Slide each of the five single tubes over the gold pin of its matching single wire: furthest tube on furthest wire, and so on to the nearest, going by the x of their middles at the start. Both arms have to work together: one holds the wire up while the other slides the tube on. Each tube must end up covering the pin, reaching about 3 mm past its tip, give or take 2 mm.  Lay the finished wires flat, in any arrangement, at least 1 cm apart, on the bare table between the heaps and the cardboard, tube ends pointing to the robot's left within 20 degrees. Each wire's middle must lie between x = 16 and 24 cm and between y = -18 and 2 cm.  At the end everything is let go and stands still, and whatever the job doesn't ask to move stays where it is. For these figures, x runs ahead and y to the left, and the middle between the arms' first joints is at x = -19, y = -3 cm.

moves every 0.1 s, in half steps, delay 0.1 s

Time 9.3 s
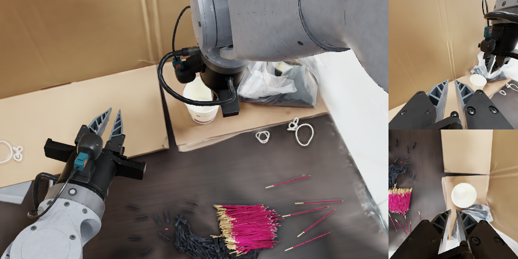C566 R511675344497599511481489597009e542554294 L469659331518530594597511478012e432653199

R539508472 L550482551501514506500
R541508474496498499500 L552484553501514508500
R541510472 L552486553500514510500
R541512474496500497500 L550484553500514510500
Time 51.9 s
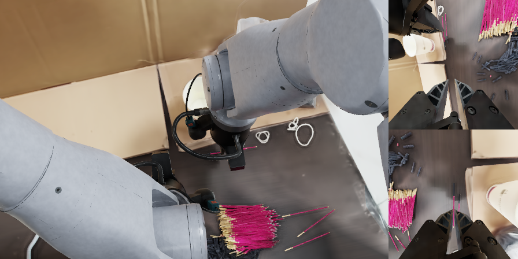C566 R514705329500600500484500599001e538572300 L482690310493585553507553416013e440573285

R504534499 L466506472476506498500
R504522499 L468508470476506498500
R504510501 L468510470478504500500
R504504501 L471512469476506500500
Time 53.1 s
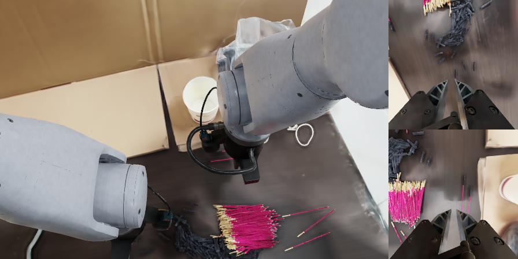C566 R522702323501600500483500599009e542566300 L470702292500600504495504400013e435568282

R557482465502498500500 L499522496494502499500
R561486462 L499522494494502499500
R559492461500498500500 L499518496
R561496462 L502514498
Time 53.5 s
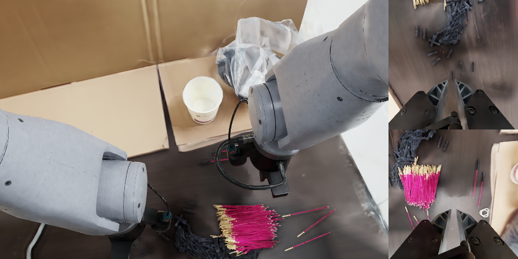C566 R533699316500600501481499598009e547561298 L470706291500600500494500400013e437570283

R559498461498498500500 L502510498
R557506463 L502506500
R552512466
R546512467500500500500
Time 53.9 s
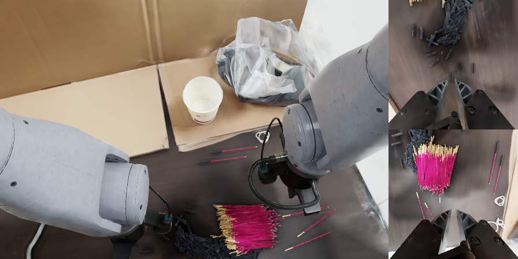C566 R544700309500600501479499598009e552559298 L470707291500600500494500400013e437572284

R528508476
R521512481
R519514485
R519516483498498500500
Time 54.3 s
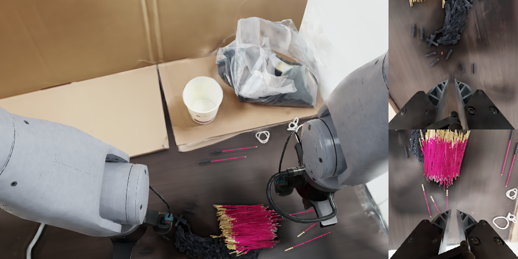C566 R549702306500600501479499598009e554560298 L470707291500600500494500400013e437572284

R514512486
R514510490
R509508493
R505510493
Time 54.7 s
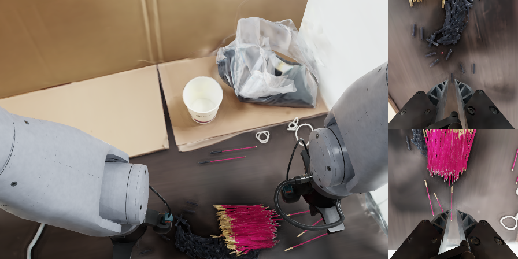C566 R552704304500600500478500598009e555562299 L470707291500600500494500400013e437572284

R505512495
R505514497
R505512497
R502506498
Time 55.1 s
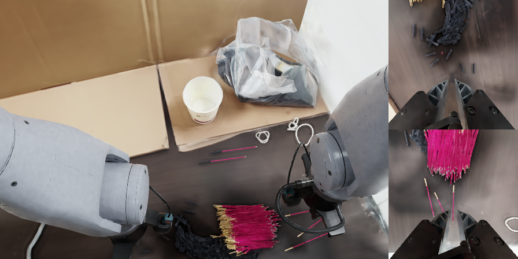C566 R552707303500600500478500598009e555564300 L470707291500600500494500400013e437572284

hold
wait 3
R502506498 L500506500
R502512500 L500512498
R502516500 L498514498
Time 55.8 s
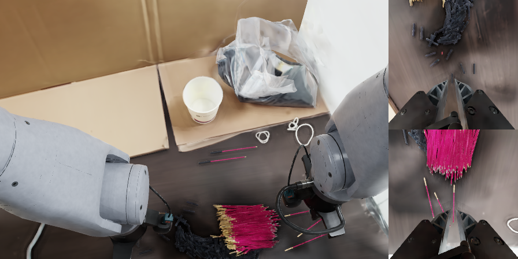C566 R552708303500600500478500598009e555565300 L470708291500600500494500400013e437573284

R500510500 L498510498
R498510498 L500510500
R498512500 L500512500
R498508500500500500491 L500508498500500500488
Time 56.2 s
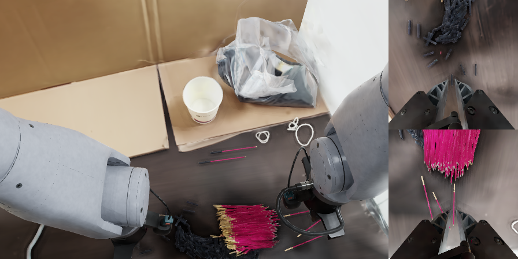C566 R553710303501600500478500598009e555567301 L470710291500600500494500400013e438575284

R498502502500500500491 L500502498500500500488
hold
hold
hold
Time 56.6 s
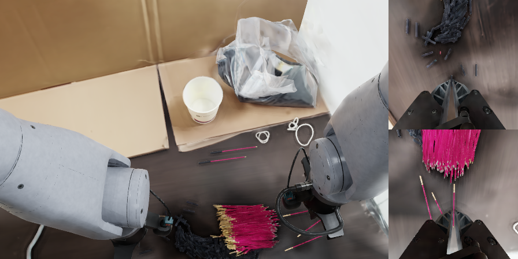C566 R553711304501600500478500598000e555566300 L470711291500600500494500400004e437574284

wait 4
R500476502 L502482502504500501498
R499452504 L501466506508498501498
R496438522496502499500 L502460512514496500498
R492436533492502499500 L503464517518494499498
R491440543494502499500 L504468511518494499498
